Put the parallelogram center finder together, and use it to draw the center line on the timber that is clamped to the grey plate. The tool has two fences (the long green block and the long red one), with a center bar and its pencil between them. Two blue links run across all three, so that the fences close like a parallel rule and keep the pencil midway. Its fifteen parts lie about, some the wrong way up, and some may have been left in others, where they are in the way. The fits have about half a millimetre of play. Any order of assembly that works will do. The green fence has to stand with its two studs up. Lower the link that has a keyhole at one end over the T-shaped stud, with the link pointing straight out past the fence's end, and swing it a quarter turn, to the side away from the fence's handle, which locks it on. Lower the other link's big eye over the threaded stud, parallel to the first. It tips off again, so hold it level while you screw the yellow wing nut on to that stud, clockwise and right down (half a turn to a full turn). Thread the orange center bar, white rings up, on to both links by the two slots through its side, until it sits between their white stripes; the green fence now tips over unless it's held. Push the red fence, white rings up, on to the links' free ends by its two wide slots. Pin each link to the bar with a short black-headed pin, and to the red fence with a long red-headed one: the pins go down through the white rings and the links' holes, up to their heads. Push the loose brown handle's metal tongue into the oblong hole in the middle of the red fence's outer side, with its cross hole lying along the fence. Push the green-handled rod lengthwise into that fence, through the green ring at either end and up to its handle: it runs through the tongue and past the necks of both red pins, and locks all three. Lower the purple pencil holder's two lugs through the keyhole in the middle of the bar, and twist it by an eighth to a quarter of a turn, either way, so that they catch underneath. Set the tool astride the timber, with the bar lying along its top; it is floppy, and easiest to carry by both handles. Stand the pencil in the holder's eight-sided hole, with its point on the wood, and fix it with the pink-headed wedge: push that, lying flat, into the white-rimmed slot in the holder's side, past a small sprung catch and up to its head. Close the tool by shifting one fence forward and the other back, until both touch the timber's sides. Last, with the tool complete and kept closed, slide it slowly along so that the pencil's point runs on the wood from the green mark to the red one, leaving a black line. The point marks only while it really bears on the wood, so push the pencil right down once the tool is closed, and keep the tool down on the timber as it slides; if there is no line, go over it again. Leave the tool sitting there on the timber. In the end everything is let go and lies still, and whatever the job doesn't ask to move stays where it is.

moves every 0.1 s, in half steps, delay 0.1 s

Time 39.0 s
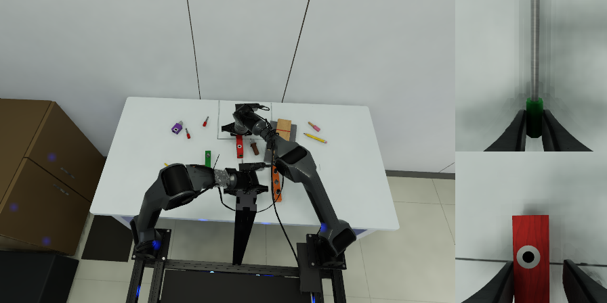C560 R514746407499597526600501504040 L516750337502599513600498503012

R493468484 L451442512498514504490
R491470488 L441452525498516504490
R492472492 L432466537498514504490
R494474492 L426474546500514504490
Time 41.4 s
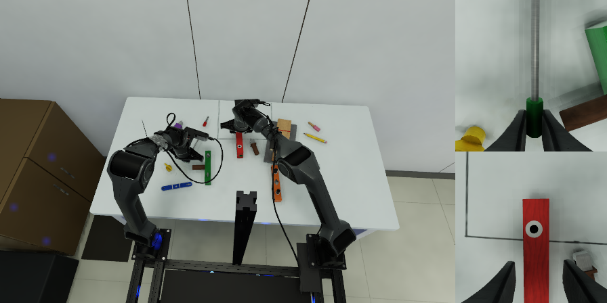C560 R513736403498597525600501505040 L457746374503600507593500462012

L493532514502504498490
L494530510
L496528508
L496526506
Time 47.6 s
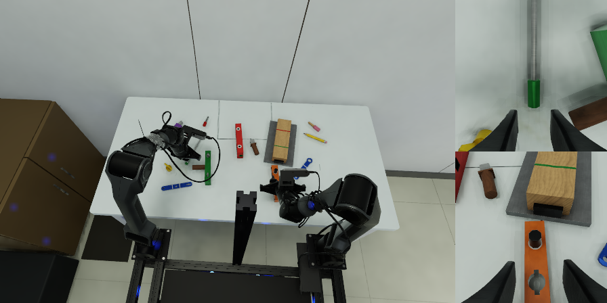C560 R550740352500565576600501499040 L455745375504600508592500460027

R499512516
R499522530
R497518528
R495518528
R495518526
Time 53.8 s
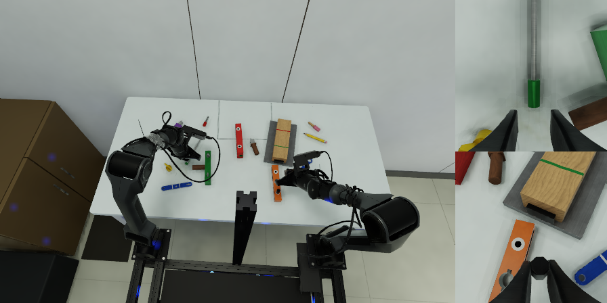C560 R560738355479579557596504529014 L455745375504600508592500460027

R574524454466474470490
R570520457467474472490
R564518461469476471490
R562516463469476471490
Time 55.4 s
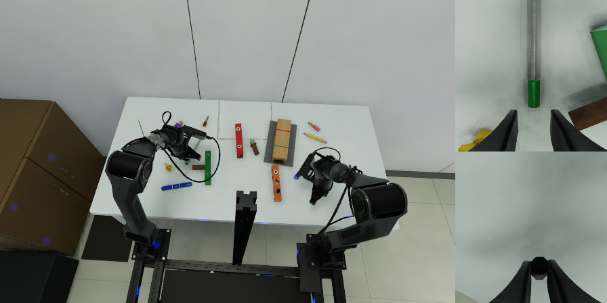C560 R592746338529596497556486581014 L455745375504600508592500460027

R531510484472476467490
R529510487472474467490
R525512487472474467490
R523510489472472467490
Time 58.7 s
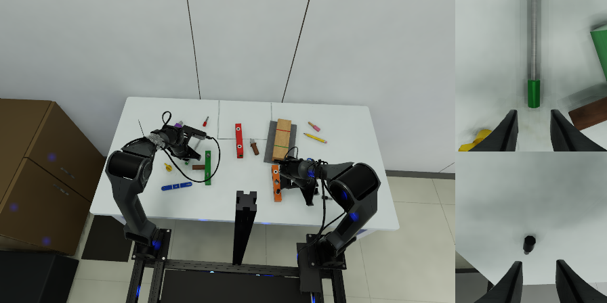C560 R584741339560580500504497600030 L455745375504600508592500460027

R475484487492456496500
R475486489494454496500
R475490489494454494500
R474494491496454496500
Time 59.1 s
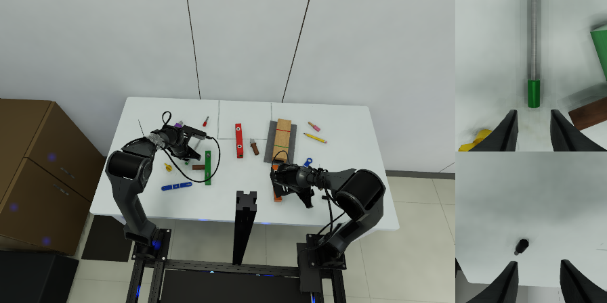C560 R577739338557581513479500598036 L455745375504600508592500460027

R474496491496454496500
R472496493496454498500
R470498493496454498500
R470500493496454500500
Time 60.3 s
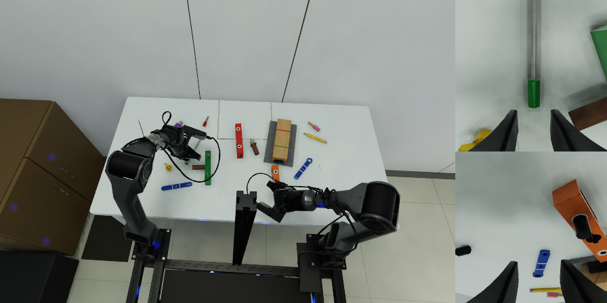C560 R558737335530584545416501554036 L455745375504600508592500460027

R484504497500466498500
R488504497500470498500
R490506496498470498500
R488506497498470498500
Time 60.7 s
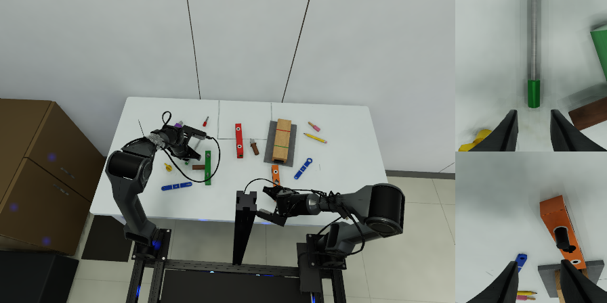C560 R554737334519585549407500537036 L455745375504600508592500460027

R488506497498468498500
R488506497498466498500
R492506496500468498500
R494506496498464498500
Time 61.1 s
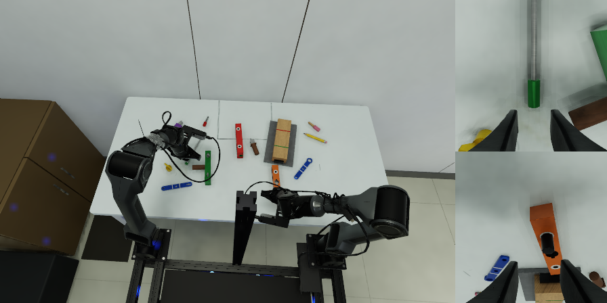C560 R551737333509586550402499520036 L455745375504600508592500460027

R494506496498460500500
R498506498498470498500
R504506500500484498500
R506506500500494496500
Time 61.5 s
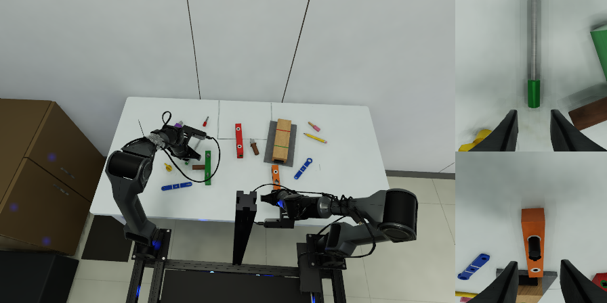C560 R548737333499586550400498501036 L455745375504600508592500460027

R510506500
R510506502
R510506502
R508506500
R506504500
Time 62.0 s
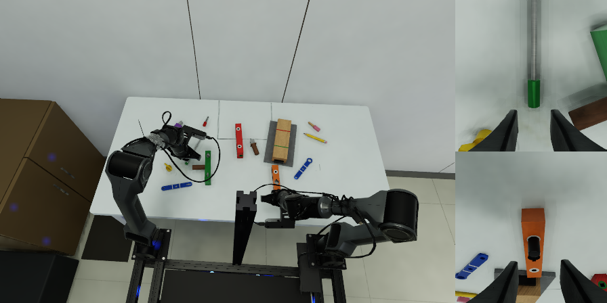C560 R549737333499586550400498500036 L455745375504600508592500460027

R504502500
hold
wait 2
R501518512
R501532522
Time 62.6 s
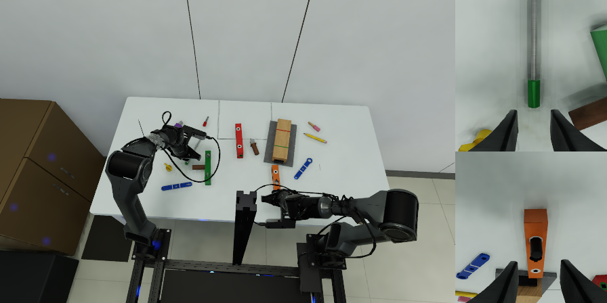C560 R550737333500586550400499500036 L455745375504600508592500460027

R499528518
R495526516502502504500
R497526516
R499524514
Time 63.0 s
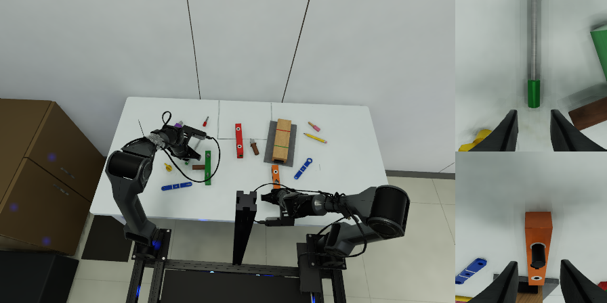C560 R550742336500586551400500499036 L455745375504600508592500460027

R497520512
R496518510
R498516508
R498516508
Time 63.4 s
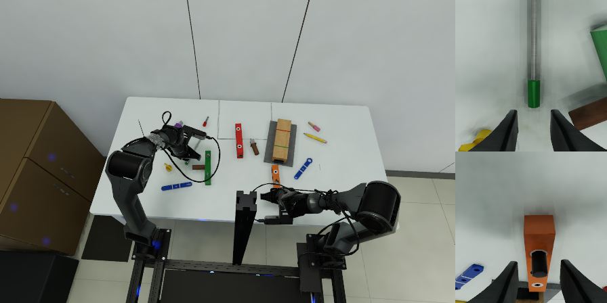C560 R550745338500586551400500500036 L455745375504600508592500460027

R498516508
R498512506
R498510504
R498510504
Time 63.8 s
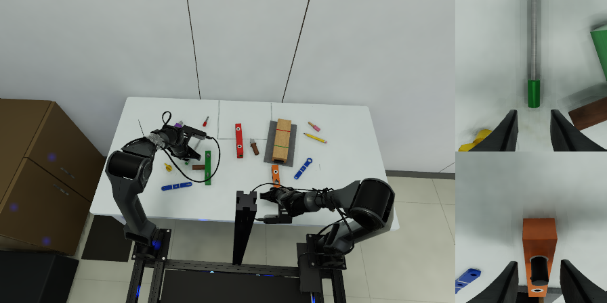C560 R549748340499586551400500500036 L455745375504600508592500460027

R500508502
R500504500
hold
hold
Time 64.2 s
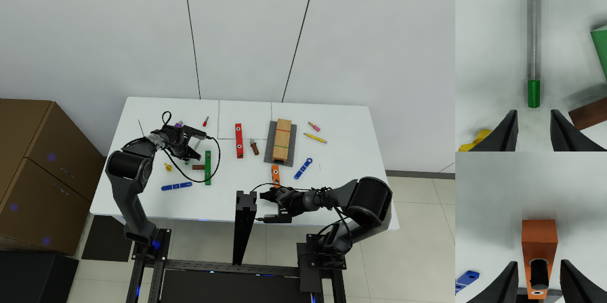C560 R549748340499586551400499500036 L455745375504600508592500460027

hold
R500502498500502500491
R500502498500502500491
R500502500500500500495
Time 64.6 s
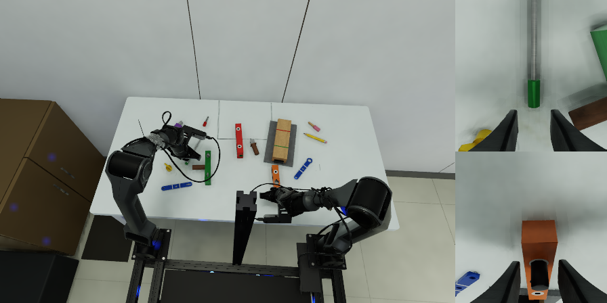C560 R549749340500586551400499501030 L455745375504600508592500460027

hold
hold
hold
R500500500500500500473
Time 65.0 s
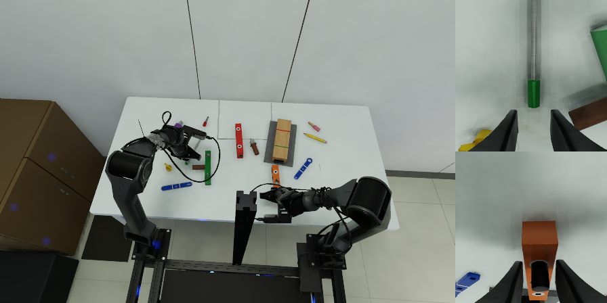C560 R550749340500586551400499501028 L455745375504600508592500460027

R500500500500500500473
R502500498500500500488
R500500498500500500488
R500500498500500500488
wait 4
R500492500
R500484498
R498474498
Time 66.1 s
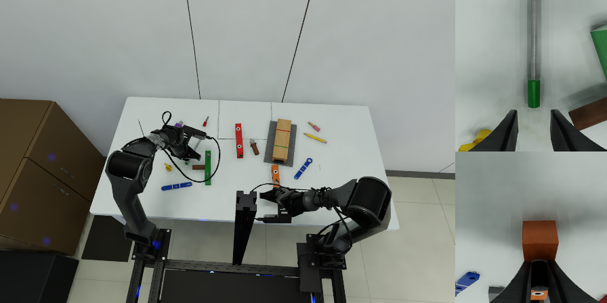C560 R549749340499586551400499500013 L455745375504600508592500460027

R498464502
R496458504
R492456506
R490466508
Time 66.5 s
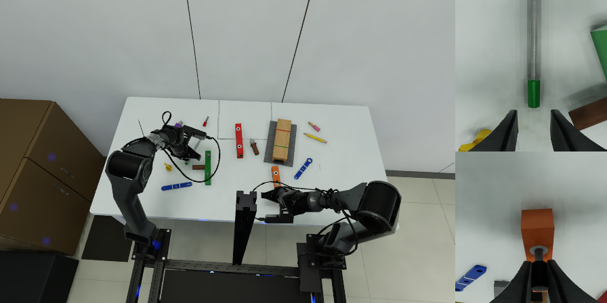C560 R551745339500586550400500501013 L455745375504600508592500460027

R490478508
R490484508
R490486508
R490486508
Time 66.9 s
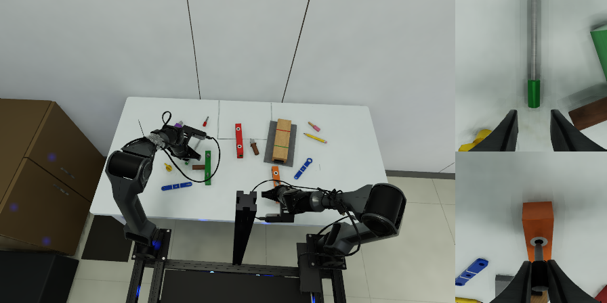C560 R551743339501587550400500501013 L455745375504600508592500460027

R490486508
R492490506
R494494504
R496496502
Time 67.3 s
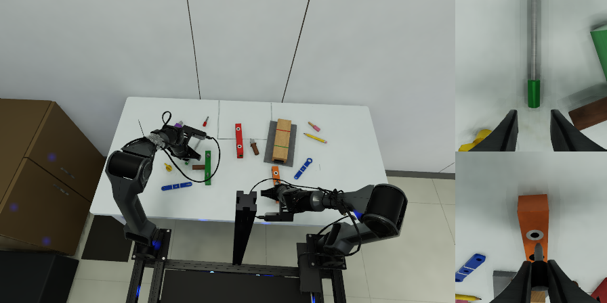C560 R550742340500586551400499501013 L455745375504600508592500460027

R498498500
hold
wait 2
R502488500498506506490
R502474500497512512490
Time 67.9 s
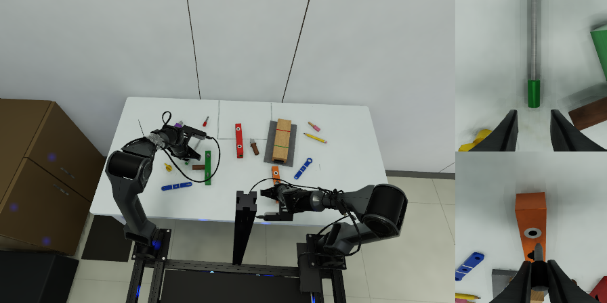C560 R549741340499586551400499501014 L455745375504600508592500460027

R504474502495520520490
R506480502493528526490
R506486504493532530490
R504488504494532532490
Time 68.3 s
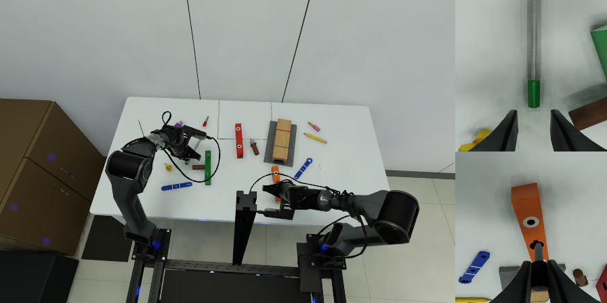C560 R550737340496587550401489513014 L455745375504600508592500460027

R502490502494534534490
R504494502492534534490
R506496500492536534490
R508498502492536532490
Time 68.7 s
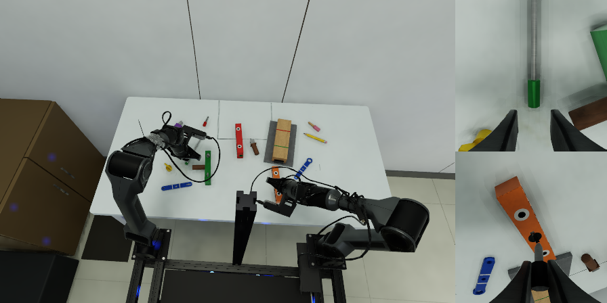C560 R551734341490587549409472531014 L455745375504600508592500460027

R508498502494536532490
R510498504494536532490
R510498504494536534490
R510498504494536534490
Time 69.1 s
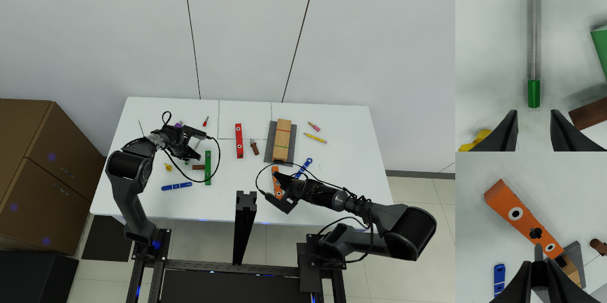C560 R553733342486587548423460549014 L455745375504600508592500460027

R510500506496536532490
R510498508497536530490
R510498508498538532490
R512498507498540532490
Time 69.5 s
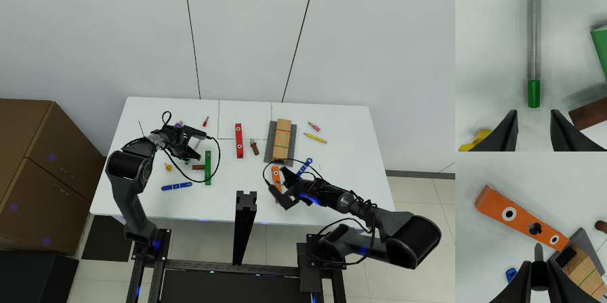C560 R555733343481585549442450564014 L455745375504600508592500460027

R512500509498540532490
R514500509498540532490
R515498511500540532490
R517498511502540532490
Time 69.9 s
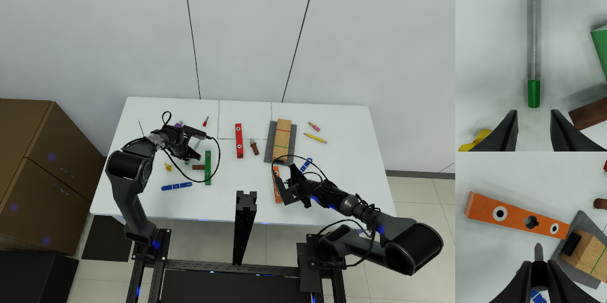C560 R558733344479583551466444576014 L455745375504600508592500460027

R517498513503540530490
R519498513503542530490
R521498515501542530490
R521498515501542530490
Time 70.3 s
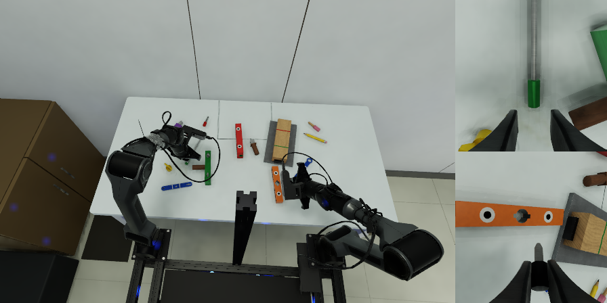C560 R561733345478580556491441580014 L455745375504600508592500460027

R521498515503542530490
R521498515504542532490
R523498515504542532490
R523498515502542532490
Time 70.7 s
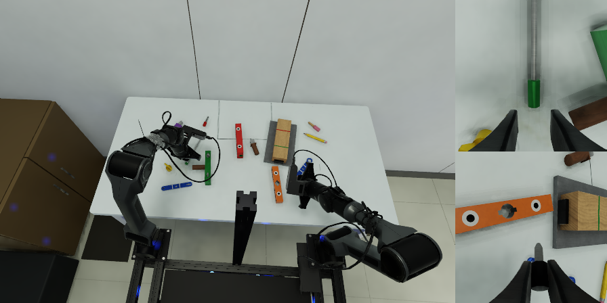C560 R564733347479577561518442579014 L455745375504600508592500460027

R525500515502542532490
R525500515502542532490
R527500515502540532490
R527502515502540532490
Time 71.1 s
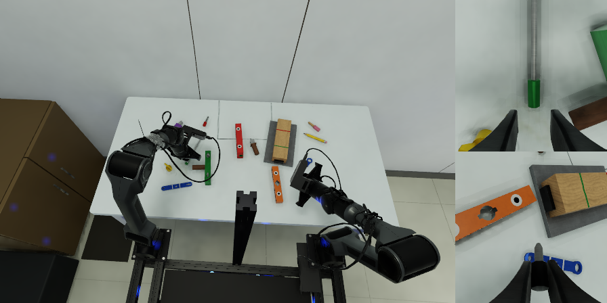C560 R567733348482573565545447572014 L455745375504600508592500460027

R525506513501538530490
R525506513499536530490
R525506513501536530490
R525506513501538530490
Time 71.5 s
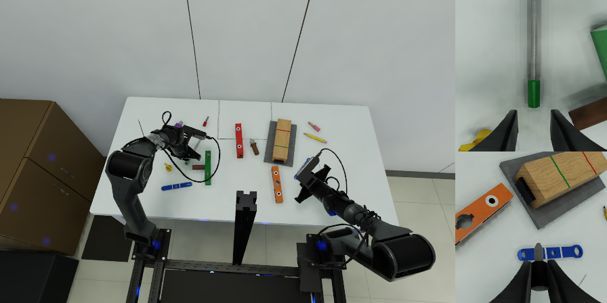C560 R572733351485571569567456559014 L455745375504600508592500460027

R525506513501538530490
R527506513503540530490
R529508515503542530490
R531508515503542530490
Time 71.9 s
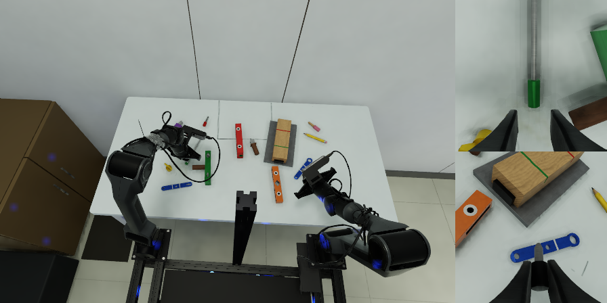C560 R575734352489569572583467545014 L455745375504600508592500460027

R533508514503544528490
R535508514505544528490
R535508514505544526490
R535508514505544526490
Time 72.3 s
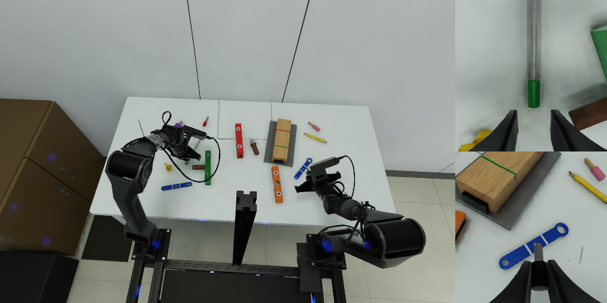C560 R580735355496567574595481523014 L455745375504600508592500460027

R535510514507544522490
R537510514507544522490
R541510516509544520490
R541510516509546518490
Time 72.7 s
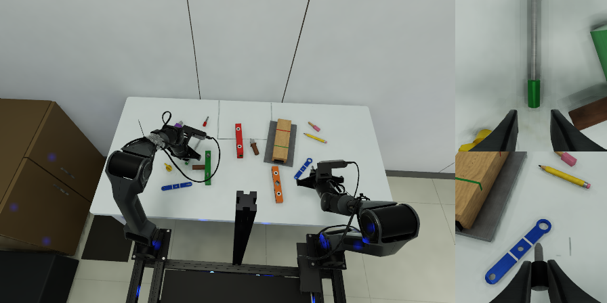C560 R585737357505565575600493499014 L455745375504600508592500460027

R541512516509546516490
R545510518511548512490
R545510522512548507490
R543510522514548505490
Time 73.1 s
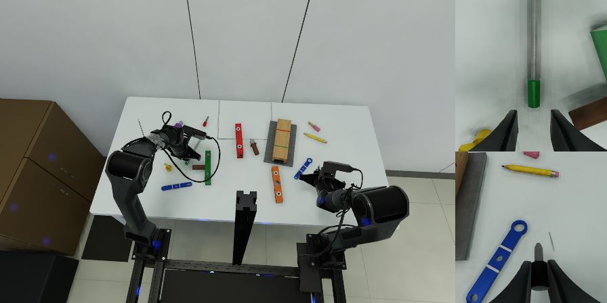C560 R591740359519565574597502474014 L455745375504600508592500460027

R543512522514550501490
R545514518516550497490
R543518516516548491490
R541522512515548487490
